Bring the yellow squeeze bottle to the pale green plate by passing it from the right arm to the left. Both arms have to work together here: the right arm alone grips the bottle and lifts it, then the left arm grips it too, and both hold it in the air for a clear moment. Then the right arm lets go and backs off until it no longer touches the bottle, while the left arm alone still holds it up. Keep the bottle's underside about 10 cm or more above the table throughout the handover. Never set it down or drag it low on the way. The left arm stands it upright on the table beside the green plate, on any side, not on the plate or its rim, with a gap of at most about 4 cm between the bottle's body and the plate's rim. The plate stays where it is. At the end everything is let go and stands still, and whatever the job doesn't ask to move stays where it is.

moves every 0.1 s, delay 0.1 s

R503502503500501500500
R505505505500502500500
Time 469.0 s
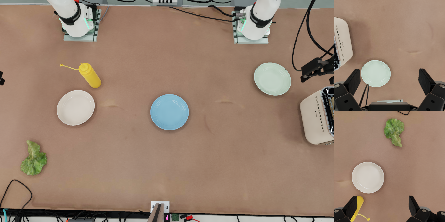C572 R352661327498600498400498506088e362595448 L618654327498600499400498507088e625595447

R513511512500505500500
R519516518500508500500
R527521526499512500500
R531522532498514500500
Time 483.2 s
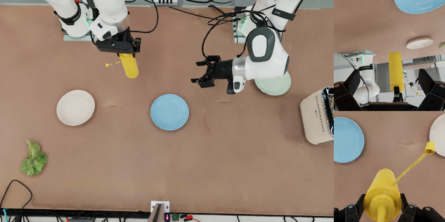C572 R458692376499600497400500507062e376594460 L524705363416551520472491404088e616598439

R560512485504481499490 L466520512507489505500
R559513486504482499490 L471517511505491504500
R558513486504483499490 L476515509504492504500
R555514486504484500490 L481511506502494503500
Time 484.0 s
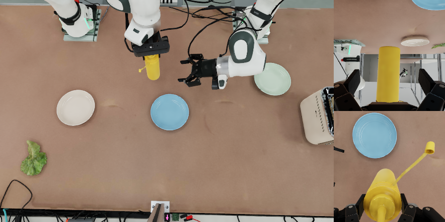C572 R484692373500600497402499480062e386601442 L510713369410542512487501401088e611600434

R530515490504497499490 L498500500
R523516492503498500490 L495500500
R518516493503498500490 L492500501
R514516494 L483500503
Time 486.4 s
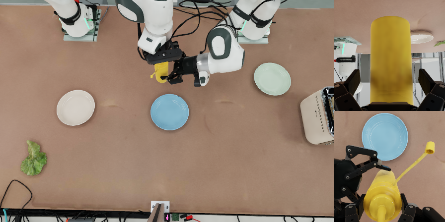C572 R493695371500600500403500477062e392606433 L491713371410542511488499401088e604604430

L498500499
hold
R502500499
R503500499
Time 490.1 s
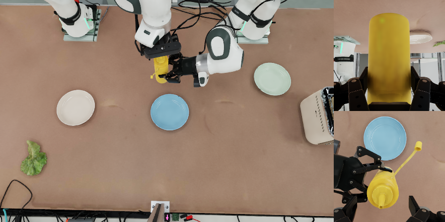C572 R492688371501600499403501477088e391605435 L490713371410542510489500401062e604604430

R485458503 L509500501
R474468505 L523500501
R463478506 L536500500500499500490
R455485507 L545500501
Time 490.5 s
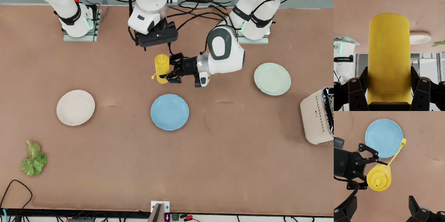C572 R488673373502600499403501477088e388601441 L492713370410543509490500400062e605604430

R447493509 L552499502500498501490
R443496512 L555498503499498501490
R443498513 L554498504499497501490
R449499512 L554497504499497501490
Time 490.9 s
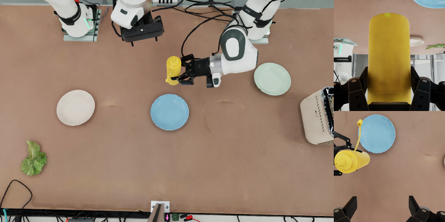C572 R476670376501600501403501477088e381597449 L506714368410543506495502400062e609601434

R454499510 L553496505498496501490
R460500508 L552496505498496501490
R468500505 L551496504498495501490
R474500503 L551495504498495501490
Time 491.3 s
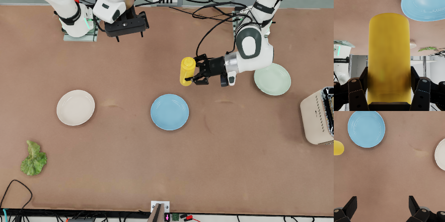C572 R463669379500600501403500477088e376594460 L521714367410543500501502400062e614598440

R478500502 L550495503498494501490
R486500500 L551495503498494502490
R491500498 L551495503498494502490
R496500497 L550494503498494502490
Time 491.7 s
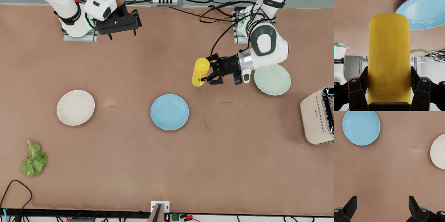C572 R457669381500600501403500477088e373594465 L536714366410544493509502400062e618596446

R498499496 L550494503498495501490
R499499496 L550494504498495501490
R499499496 L549494504498495501490
R499499496 L550494504498495501490
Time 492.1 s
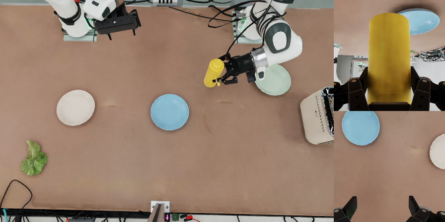C572 R457669381500600500403500477088e373594466 L550714365411543485518502402062e621594451

R499499497 L550495504498495501490
L549495504498495501490
L549494504498496501490
L549494503498496501490
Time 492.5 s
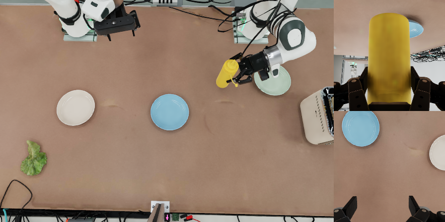C572 R456669380500600500403500477088e373594466 L565714364413544478526502403062e624593455

L548494503497496501490
L548497502497496501490
L548500503497496501490
L547502504498496501490
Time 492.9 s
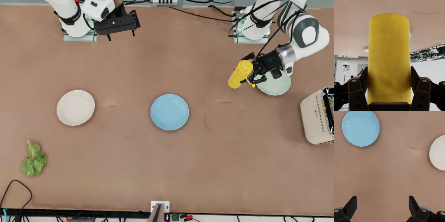C572 R456669380500600500403500477088e373594466 L580715363414543472532502405062e626593457

L545508504498498501490
L544514504498499501490
L541519503
L537530503
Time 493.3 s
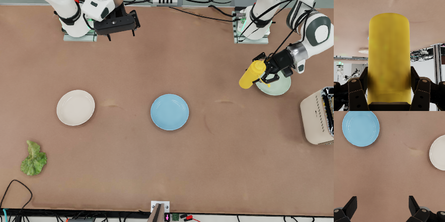C572 R456669380500600500403500477088e373594466 L594716364416543467537501407062e629593457

L533539502
L527547501
L523552499500503501490
L517553499500503501490
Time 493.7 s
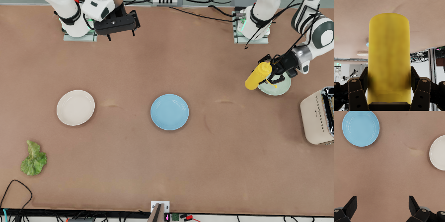C572 R456669380500600500403500477088e373594466 L603724366417543465539500408062e632595449

L513549499500503501490
L509537497499503501490
L507530495
L506525494
